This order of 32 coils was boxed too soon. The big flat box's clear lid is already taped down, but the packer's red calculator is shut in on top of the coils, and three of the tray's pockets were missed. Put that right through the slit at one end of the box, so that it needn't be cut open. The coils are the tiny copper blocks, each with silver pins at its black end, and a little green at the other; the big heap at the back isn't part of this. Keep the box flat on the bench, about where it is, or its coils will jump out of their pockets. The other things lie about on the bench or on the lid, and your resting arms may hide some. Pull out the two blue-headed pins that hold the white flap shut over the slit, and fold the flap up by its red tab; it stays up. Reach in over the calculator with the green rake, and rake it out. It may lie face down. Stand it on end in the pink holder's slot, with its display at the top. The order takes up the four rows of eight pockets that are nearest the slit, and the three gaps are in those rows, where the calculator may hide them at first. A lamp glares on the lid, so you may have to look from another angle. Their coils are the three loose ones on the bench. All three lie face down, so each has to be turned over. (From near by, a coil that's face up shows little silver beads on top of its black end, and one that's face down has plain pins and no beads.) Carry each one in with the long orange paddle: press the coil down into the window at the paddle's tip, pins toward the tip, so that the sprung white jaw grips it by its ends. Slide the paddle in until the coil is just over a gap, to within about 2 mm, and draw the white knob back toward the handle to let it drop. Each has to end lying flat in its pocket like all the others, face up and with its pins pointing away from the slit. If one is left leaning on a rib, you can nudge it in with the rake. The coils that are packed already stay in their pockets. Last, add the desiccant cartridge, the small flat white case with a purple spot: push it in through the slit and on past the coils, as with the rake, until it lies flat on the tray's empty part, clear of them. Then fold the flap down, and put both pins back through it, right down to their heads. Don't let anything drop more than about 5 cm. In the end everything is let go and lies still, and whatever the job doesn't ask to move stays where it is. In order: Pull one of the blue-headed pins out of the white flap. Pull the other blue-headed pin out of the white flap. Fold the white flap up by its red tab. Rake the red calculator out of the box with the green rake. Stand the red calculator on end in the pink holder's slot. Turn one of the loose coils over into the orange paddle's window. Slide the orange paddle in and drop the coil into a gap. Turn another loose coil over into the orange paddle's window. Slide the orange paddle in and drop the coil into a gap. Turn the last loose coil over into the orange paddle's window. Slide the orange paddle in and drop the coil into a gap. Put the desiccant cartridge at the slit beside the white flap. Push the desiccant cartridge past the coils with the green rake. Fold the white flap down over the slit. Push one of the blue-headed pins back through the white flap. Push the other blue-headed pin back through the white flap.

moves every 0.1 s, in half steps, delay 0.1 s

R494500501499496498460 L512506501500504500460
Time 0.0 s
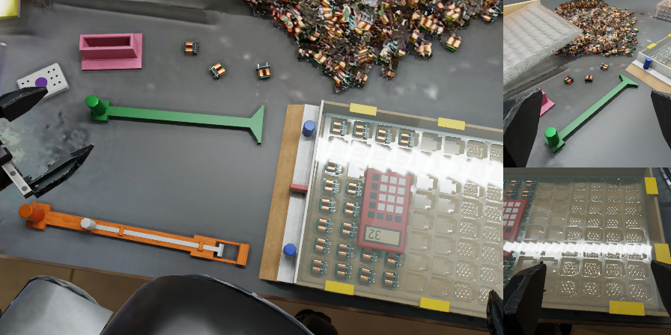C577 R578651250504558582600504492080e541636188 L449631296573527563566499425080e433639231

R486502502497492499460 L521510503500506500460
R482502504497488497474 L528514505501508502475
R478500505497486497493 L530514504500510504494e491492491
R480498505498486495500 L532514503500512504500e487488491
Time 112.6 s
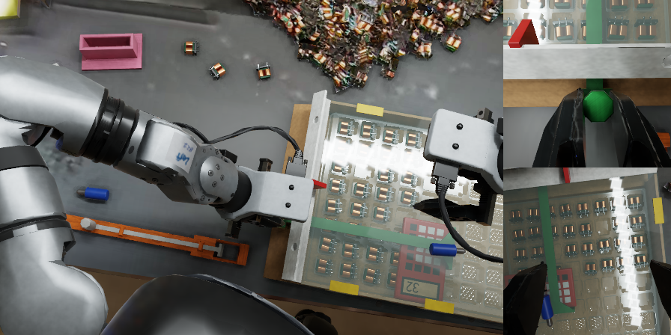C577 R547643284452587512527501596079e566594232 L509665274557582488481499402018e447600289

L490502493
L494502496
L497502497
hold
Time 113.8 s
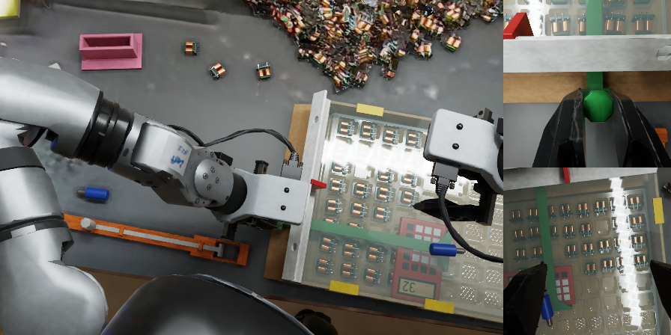C577 R547643284452587512527501596079e566594232 L508666274557582489480500402018e446600289

L480502496501510502490
L480502500499512503490
L481502511499514503490
L481502522501514502490
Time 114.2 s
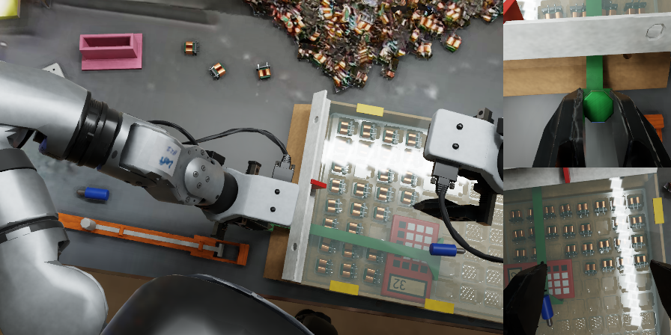C577 R547643284452587512527501596079e566594232 L505665273556582485475499403018e443599288

R488500503 L486502522503510501490
R476500506 L489502518503508501490
R468500508 L492500517501506502490
R462498508 L492500517
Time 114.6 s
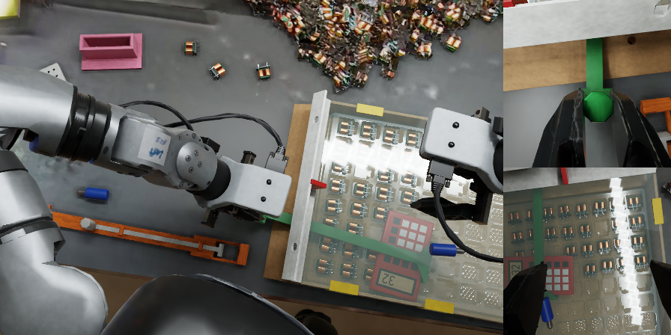C577 R546643285453587513528501596079e565594232 L503666276555582482469499405018e441598287

R468498508 L493502514501504502490
R468498506 L492502517
R466498507 L492502517503504501490
R464498508 L490500518503504501490
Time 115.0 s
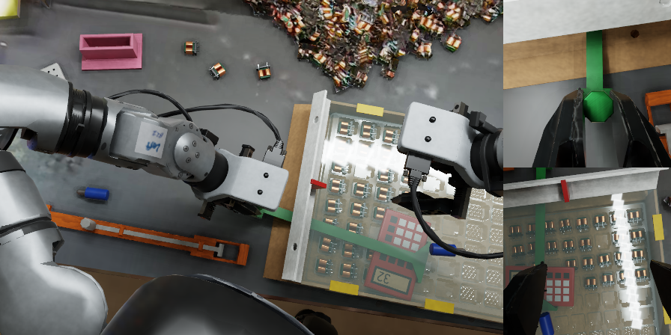C577 R540643286453587513528501596079e565594234 L502666278554582480467499406018e441598287

R462498508 L490500518503504503490
R470498507 L492500517
R480498505 L486502522501504502490
R490498502 L479502527501504502490
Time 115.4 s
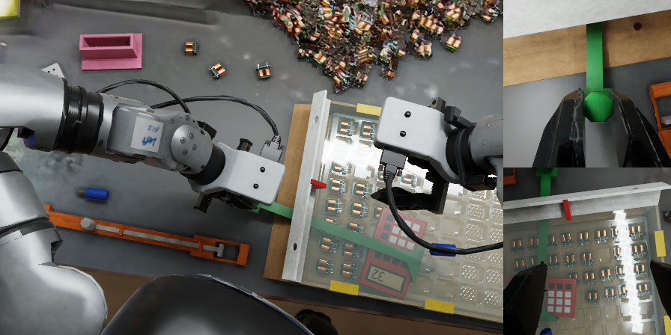C577 R535643287453587512528501596079e564594236 L500665279553582479464499407018e440597286

R495496502 L483502521
R495496502 L482502519
R495496502 L479502521501502502490
R495496502 L478502519
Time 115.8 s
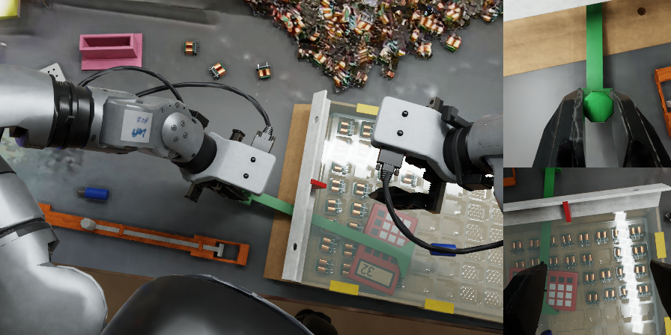C577 R535643287453587512528502596079e563594236 L497665282552582477462499408018e438597285

R496496500 L482502519
R496496500 L481502517
R496496502 L481502517503500501490
R496496502 L483502516
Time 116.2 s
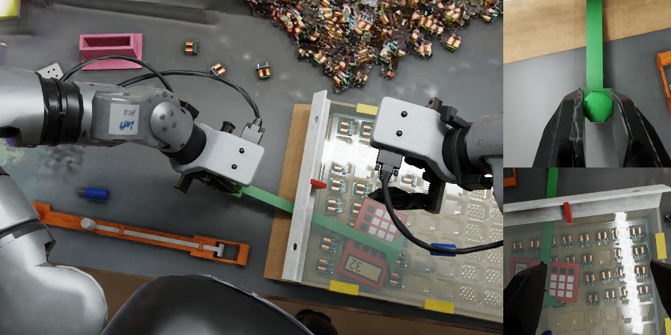C577 R535643287453587512528502596079e563594236 L494665285552582476460499408018e437596284

R496496502 L485502516501502502490
R496496502 L487502515
R496496502 L487502515
R496496502 L486502513
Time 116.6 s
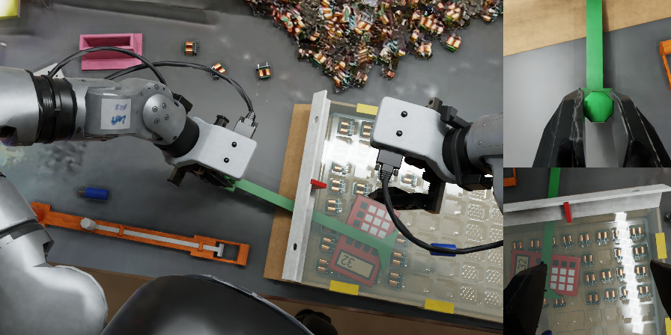C577 R535643287453587512528502596079e563594236 L492665286552582476459499409018e436596284

R496496502 L486502513
R496496502 L486502513
R496496502 L490502511
R496496502 L490502511
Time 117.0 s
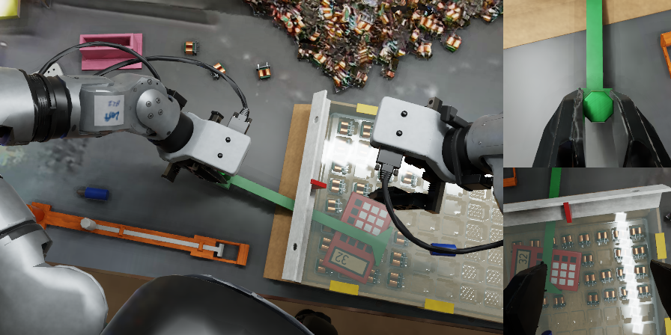C577 R535643287453587512528502596079e563594236 L491665288551582476458499409018e435596283

L490502511501500502490
L489502514
L489502514
L488502512
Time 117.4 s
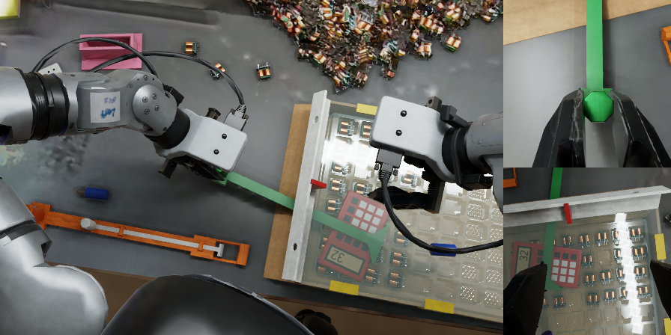C577 R534643287453587512528501596079e563593236 L490665289551582475458499409018e435596283

L486502513e490508493
L486502513
L491500513
L496498515
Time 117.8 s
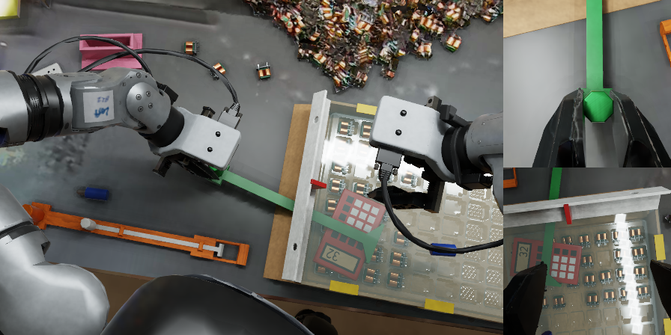C577 R534643287453587512528501596079e563593236 L488666289551582474457498410018e433597282

L497500512
L496500511
L496500511
L497500508
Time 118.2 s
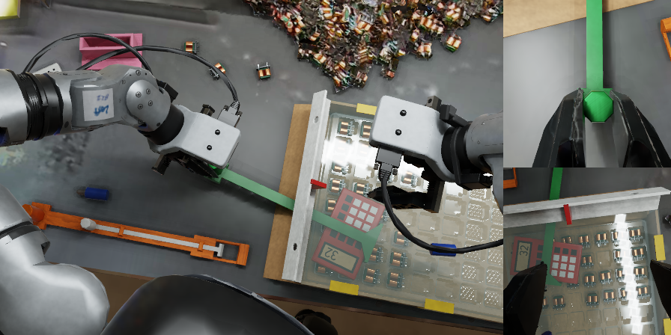C577 R534643287453587512528501596079e563593236 L488665289551582474457498410018e433597282

L497502508
L498502510
L495500509
L497500508
L497502508
L497502508
L497502508
L497502508
L486502513
L475502518
L475500518
L473500519
L472502520
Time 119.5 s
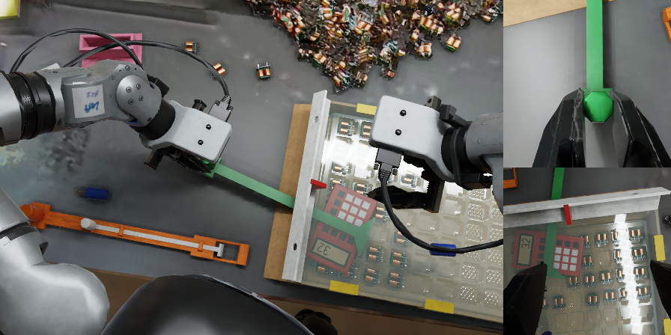C577 R534643287453587512527501596079e563593236 L485665291551582475458499409018e432597281

L475502518
L473502519
L469502519
L473500517
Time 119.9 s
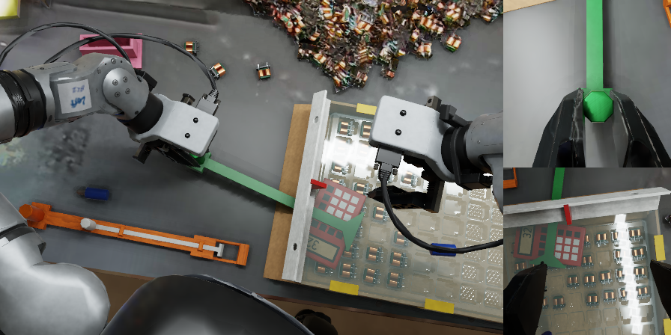C577 R534643287453587512527501596079e563593236 L481666293551582475457499410018e431597280

L473500517
L470502520
L473502519
L472502520
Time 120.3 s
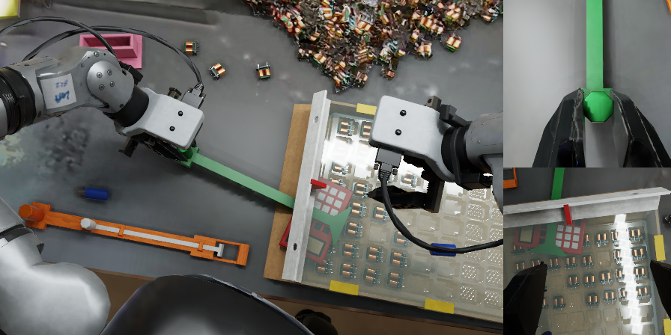C577 R534643287453587512527501596079e563593236 L477666295551582474457499410018e430597280

L467500519
L471500518
L471500518
L469502519
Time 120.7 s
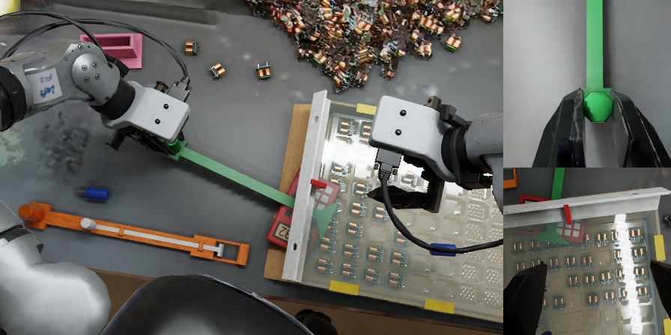C577 R534643287453587512527501596079e563593236 L473666297551582474457499410018e430597279

L471502518
L470502520501494502490
L468502521501494502490
L473500519
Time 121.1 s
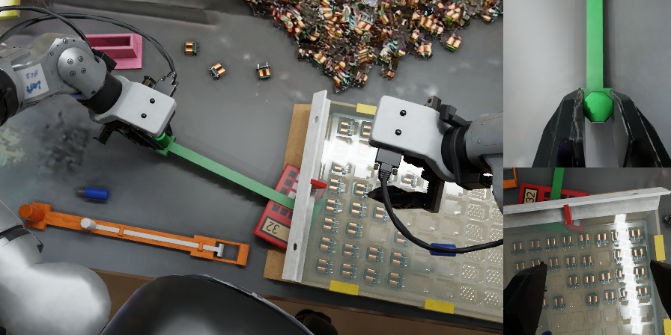C577 R534643287453587512527501596079e563593236 L469666299550583475456499410018e430598279

L472500520
L469500519
L473500517
L471502513501492502490
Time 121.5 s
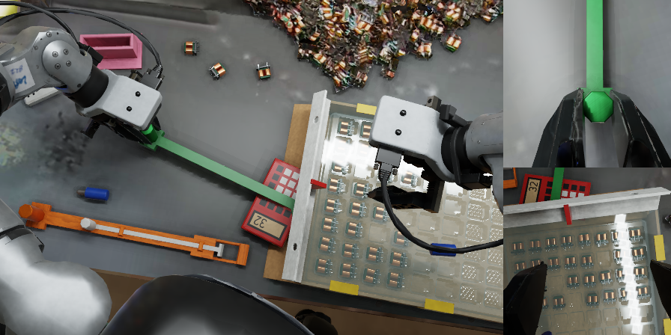C577 R534643287453587512527501596079e563593236 L465666301550582474456499410018e430599279

L469502510502488504490
L465504505502486504490
L462504504502486504490
L464506503502486504490
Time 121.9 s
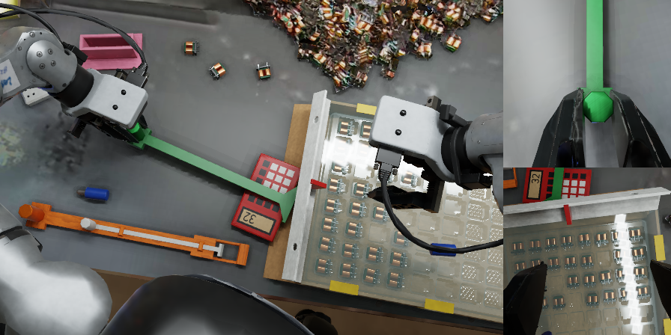C577 R534643287453587512527501596079e563593236 L460667301550583476459498409018e429599278

L462506504502486504490
L464504503503486503490
L465502501503486501490
L466500498503484501490
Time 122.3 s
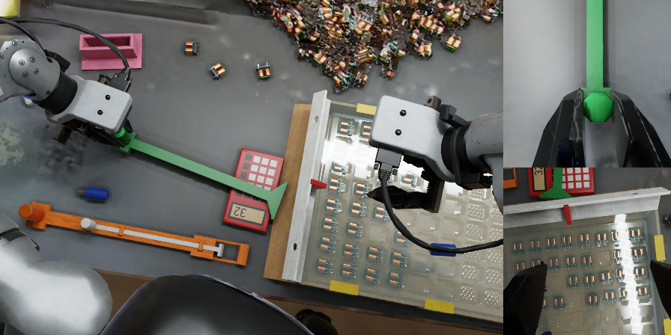C577 R534643287453587512527501596079e563593236 L455668300550584479464498407018e427598276

L470498496503484501490
L478498499503488501490
L479500498500490500490
L477500497500488500490
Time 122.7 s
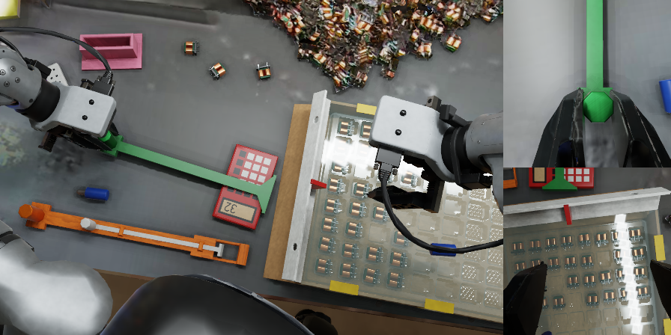C577 R534643287452587512527501596079e563593236 L451668299551584482470498405018e425597274

L475498498500488500490
L476498500503488501490
L478500499502488499490
L476500500503488501490
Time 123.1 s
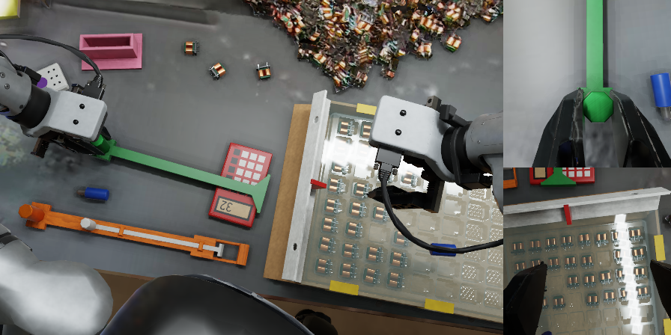C577 R534643287452587512527501596079e563593236 L448668297552584484473498404018e425597273

L478500499501490502490
L484486503500492500490
L490476502498492496490
L497466503499494494490
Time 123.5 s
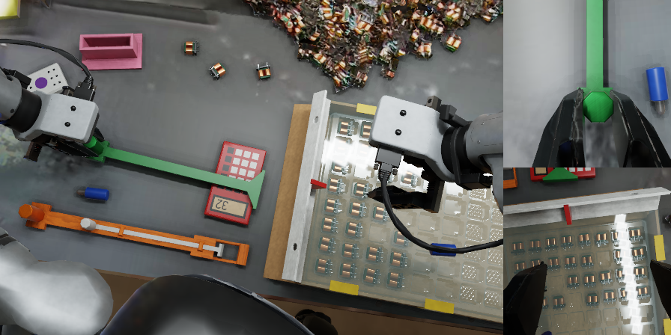C577 R534643287452587512527501596079e563593236 L446667297552584486476498403018e424596272

L502468505501496493490
L501480506502496495490
L498492505
L497496508
